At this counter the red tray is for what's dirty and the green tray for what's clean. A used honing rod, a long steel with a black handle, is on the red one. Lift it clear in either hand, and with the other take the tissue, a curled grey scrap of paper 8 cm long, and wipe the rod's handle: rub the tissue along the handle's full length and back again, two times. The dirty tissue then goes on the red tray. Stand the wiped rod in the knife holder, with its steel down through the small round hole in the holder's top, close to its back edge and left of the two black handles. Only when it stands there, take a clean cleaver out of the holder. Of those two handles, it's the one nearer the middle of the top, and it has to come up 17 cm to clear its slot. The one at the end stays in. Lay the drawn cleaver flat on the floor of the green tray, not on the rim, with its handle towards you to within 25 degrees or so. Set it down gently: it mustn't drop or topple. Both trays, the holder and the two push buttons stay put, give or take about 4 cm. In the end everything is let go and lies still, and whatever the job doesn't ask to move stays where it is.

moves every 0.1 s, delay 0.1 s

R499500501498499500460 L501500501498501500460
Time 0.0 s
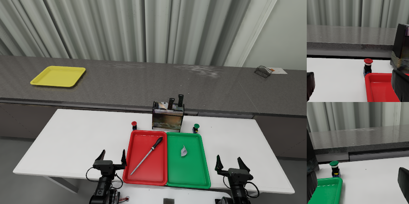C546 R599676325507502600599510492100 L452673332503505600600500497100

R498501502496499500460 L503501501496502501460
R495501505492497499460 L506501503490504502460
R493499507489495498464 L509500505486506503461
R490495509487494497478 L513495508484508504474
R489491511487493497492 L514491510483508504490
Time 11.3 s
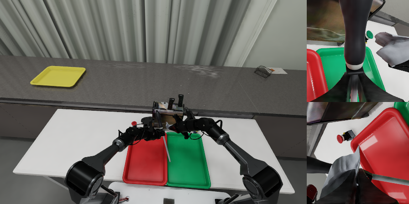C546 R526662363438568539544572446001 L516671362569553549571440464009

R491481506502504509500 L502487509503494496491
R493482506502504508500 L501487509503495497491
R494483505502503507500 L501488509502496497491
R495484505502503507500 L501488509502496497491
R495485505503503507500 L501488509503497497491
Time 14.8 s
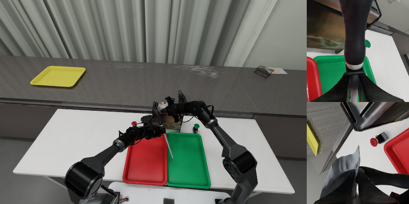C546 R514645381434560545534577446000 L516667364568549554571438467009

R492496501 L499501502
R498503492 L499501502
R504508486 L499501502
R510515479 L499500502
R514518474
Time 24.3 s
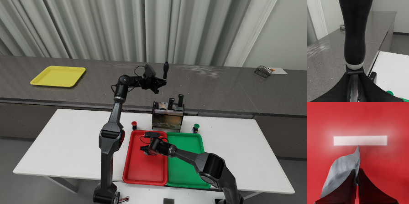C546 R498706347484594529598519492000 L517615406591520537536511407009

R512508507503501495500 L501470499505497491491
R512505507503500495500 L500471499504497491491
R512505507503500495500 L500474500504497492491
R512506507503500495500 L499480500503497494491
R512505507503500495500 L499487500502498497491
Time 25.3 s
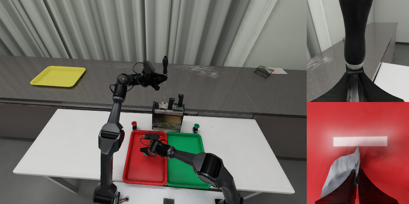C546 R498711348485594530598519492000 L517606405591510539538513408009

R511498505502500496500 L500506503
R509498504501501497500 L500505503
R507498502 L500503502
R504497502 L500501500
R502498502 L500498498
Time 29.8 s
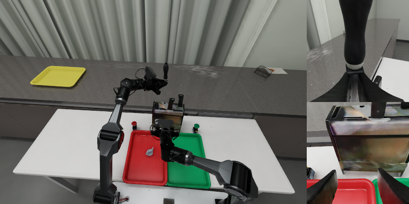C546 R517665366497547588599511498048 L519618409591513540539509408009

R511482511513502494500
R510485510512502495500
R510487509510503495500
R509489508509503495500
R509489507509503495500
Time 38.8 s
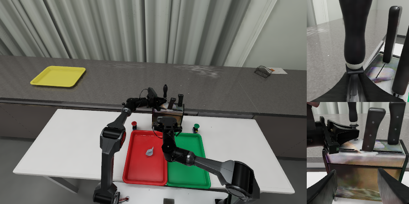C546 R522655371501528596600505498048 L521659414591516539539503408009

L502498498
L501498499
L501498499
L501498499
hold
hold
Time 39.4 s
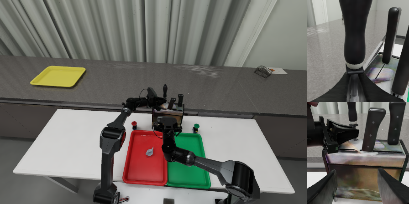C546 R522655371501528596600505498048 L521658414591515539539502408009

R500500500500500500507 L500500500500500500533
R500500500500500500507 L500500500500500500533
L500500500500500500524
L499502503501498501505
L498504503
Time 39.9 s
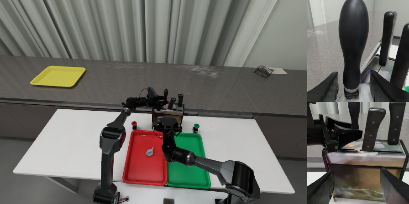C546 R522655371501528596600505498055 L521657413592514537537502407040

L498505503
L499505503
L499505503
L499504502
L499503501
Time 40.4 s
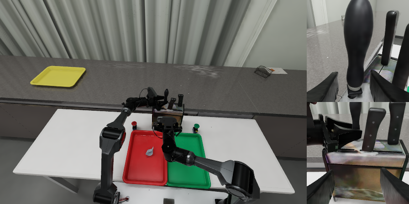C546 R522655371501528596600505498055 L521657414591515539539503408041

L500502500
L497502498
L493501497
L487499494
L482496491
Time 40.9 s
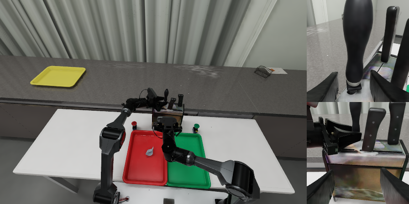C546 R522655371501528596600505498055 L520659413591516539539502408041

R500500501 L475491488
R500500502 L473486485
R502500506500501502500 L470479484500500500500
R504501511500502503500 L469476483499498502500
R504500511500502503500 L477483487
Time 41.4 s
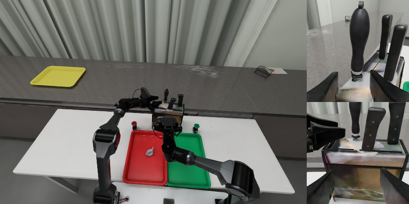C546 R522656372501528596600505497055 L510653410589515542542504409041

R505499519500502506500 L474490488496496503500
R505498524500502508500 L471497489495494505500
R505498524500502509500 L472500491495493505500
R504497523501501508500 L475504495495493505500
R503496521502501507500 L479508499495493504500
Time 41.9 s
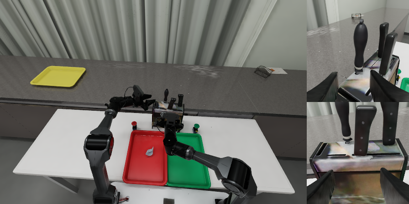C546 R526658379504529596599512492055 L499645405586520548548505412041

R502495520502500506500 L482511500495494504500
R502495517501500505500 L483512502496494504500
R501494514501500504500 L485511502497495503500
R500493510501500504500 L488511503497495503500
R500493509501499504500 L490510504497496502500
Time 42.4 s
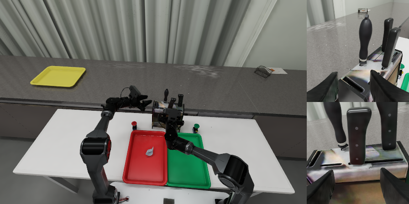C546 R528659386505528596598517490055 L494645403582524552553505415041

R500494510501499503500 L491511504497497502500
R501493511502499503500 L491511504497497502500
R500493510502499503500 L490511504497496502500
R499492507502499503500 L492510504497497502500
R498492504501499503500 L493510505497497501500
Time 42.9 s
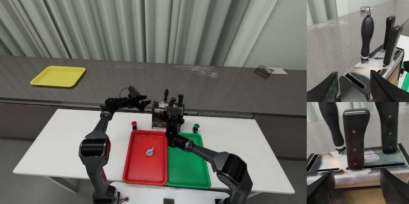C546 R528659389505528596598519489055 L493646403581525554554506416041

R499492503 L494510505497498501500
R499492502 L494510505497498501500
R499492502 L494510505497498501500
R499492502 L495509505498498501500
R499494501 L497507504
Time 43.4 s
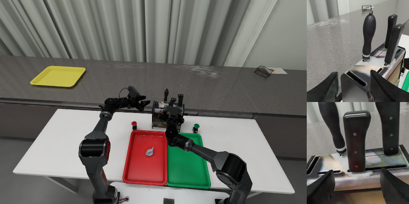C546 R528658390504527596597520490055 L492646403580526554555505417041

R500496500 L498506503
R500497500 L499504502
R500498499 L500502501
R501498499
hold
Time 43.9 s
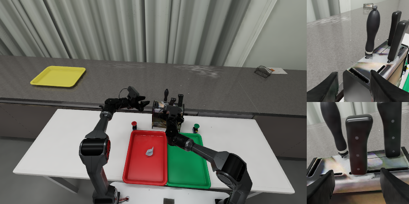C546 R528657391504527596597521490055 L491648404579528555556504417041

hold
hold
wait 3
R500502505
R500504510500501500500
R500505516
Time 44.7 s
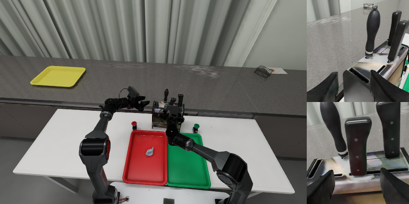C546 R528657391504527596597522490055 L491648404579528555556504417041

R500507518500501499500
R499508516
R498506514500501499500
R498504512
R498503510
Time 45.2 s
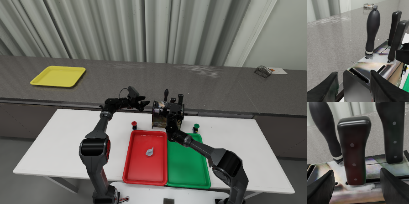C546 R529659397506527596597522488055 L491648404579528555556504417041

R498503510
R498503510
R498502509501500499500
R499502506
R498500503
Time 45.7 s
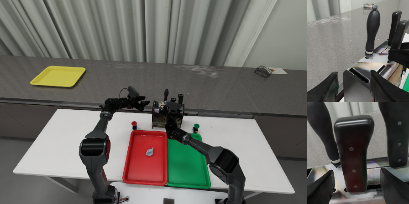C546 R529660400506528596597522487055 L491648404579528555556504417041

R498499502
R498498501
R498498501
R498499501
hold
hold
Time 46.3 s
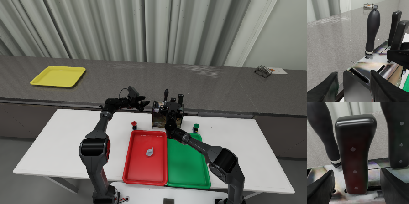C546 R529660401506527596597521488055 L491648404579528555556504417041

hold
hold
R500499500500500500460
R500500500500500500460
R500500500500500500460
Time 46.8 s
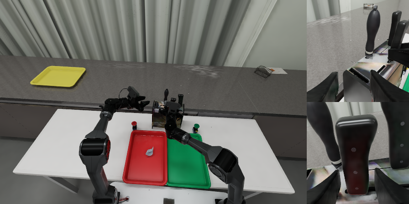C546 R529660401506527596597521488035 L491648404579528555556504417041

R500500500500500500472
R500500500500500500472
R500500500500500500472
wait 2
R500499500
R500498500
R501491499500501498490
R501483500500501496490
R502471499501501495490
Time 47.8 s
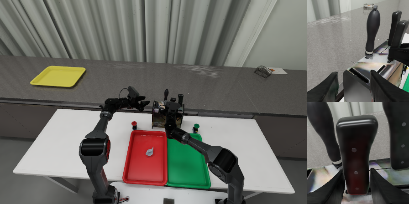C546 R529660401506527596597520488029 L491648404579528555556504417041

R504459498502502494490
R506447496503502494490
R507440495504502495490
R507437494505501496490
R506434493506501498490
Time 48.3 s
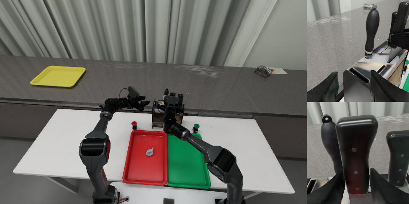C546 R529649402511528595598511486030 L491648404579528555556504417041

R505433490507500499490
R503433488508498500490
R502435486508497499490
R500434485509497499490
R500439482508495497490
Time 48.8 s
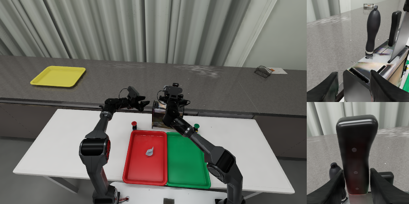C546 R531629399515524596598510483030 L491648404579528555556504417041

R499445480506494495490
R498457477503490490490
R499465473501487486490
R499474471500484482490
R497480470499481481490
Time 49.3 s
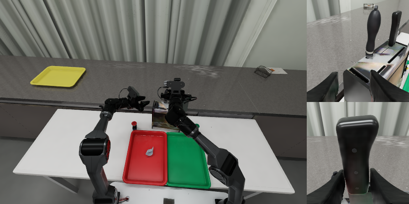C546 R532617391512525596599497489030 L491648404579528555556504417041

R494488471499480481490
R491493473500478481490
R488500476500477482490
R486504478500477482490
R485510479500477483490
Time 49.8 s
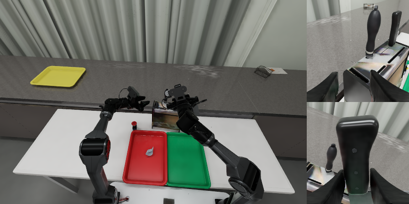C546 R536619379502536593595470510030 L491648404579528555556504417041

R484515480499477483490
R484520481499477483490
R484523481499477484490
R484525483499477484490
R484527484498477485490
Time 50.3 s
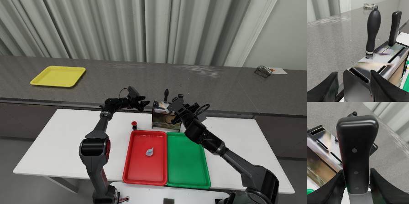C546 R538632370492548588579449535030 L491648404579528555556504417041

R485528485498477485490
R487529486499477485490
R489529487499478486490
R489528487499478486490
R489527487499478486490
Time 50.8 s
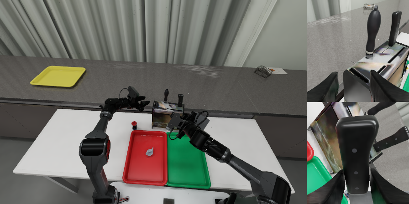C546 R541647362487560579552436557030 L491648404579528555556504417041

R489527487500478486490
R489527486500478487490
R489528485499478487490
R489528484498478488490
R490529483497478488490
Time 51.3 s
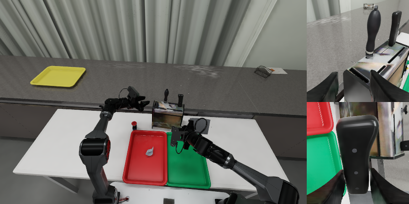C546 R544660355487570570518432571030 L491648404579528555556504417041

R490531481497478488490
R490532480496479489490
R490534478495479489490
R489534476495479490490
R486524483496484495490
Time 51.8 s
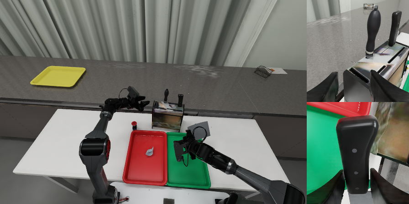C546 R548673346489579560483439577030 L491648404579528555556504417041

R487525482495485495490
R489528480494484493490
R488524483495486495490
R491527481493486494490
R494531478492485492490
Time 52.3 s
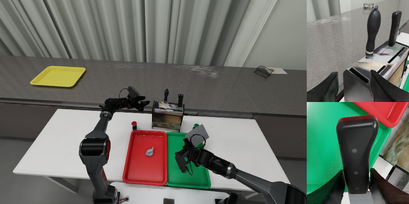C546 R550682339491584553460448576030 L491648404579528555556504417041

R496535475491482489490
R498536475490482487490
R498532478490482486490
R497531480489482486490
R496529483489482485490
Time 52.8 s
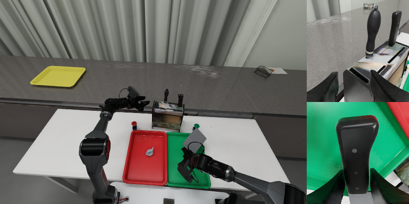C546 R553691332497590544436465568030 L491648404579528555556504417041

R495528485489481484490
R494524488489481484490
R492520491490481485490
R490521494490483487490
R490524495491485488490
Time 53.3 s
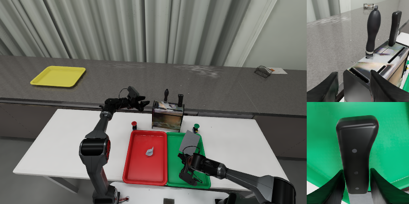C546 R553696330508593535414488550030 L491648404579528555556504417041

R491526495492490492490
R493526493493495495490
R493524494494498498490
R494523494495498499490
R495522494495498499490
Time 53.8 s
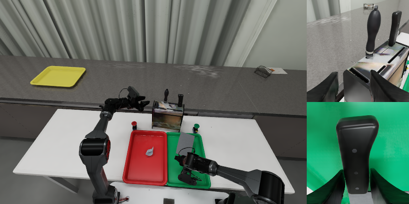C546 R551701330513594532409499541030 L491648404579528555556504417041

R497522493495499499490
R497522493496500499490
R497522493496500499490
R497519493496500500490
R498516493495501500490
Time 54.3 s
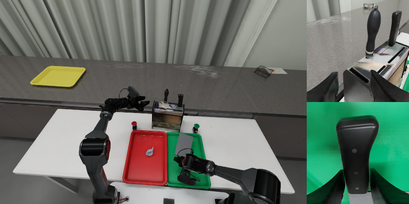C546 R551705330513594532408499539030 L491648404579528555556504417041

R498514493495501500490
R499514493495501499490
R499513493495501499490
R499513493496501499490
R499510494496501500490
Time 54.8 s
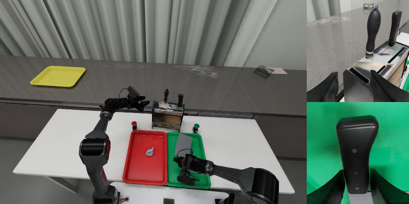C546 R550706330513594531408500539030 L491648404579528555556504417041

R499507495497501501490
R499504496
R500502498
hold
hold
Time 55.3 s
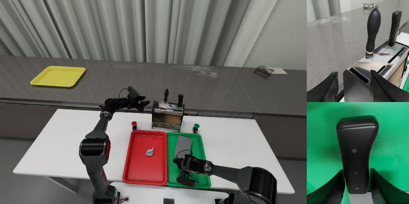C546 R550709329513595529408500539030 L491648404579528555556504417041

hold
R500502500
R500504500
R500508499498500500490
R500510499
R500509500
R500508500498500501490
R500508500
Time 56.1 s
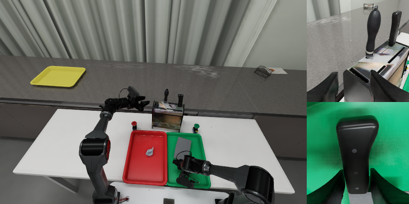C546 R550712329512596527408501539030 L491648404579528555556504417041

R500508500498500501490
R500506500
R500505500
R500505500499501501490
R501504500
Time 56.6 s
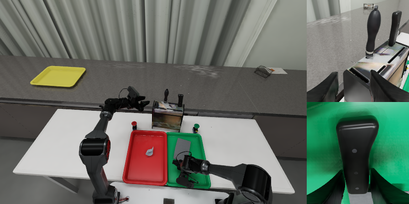C546 R549715329512596525408501538030 L491648404579528555556504417041

R501503500
R502503499
R502503499
R502503499
R502503499
R502503499
R502502499
R502502499
R502502499
R502502499
R502502499
R502502499
R502502499499500499516
R502502499499500499516
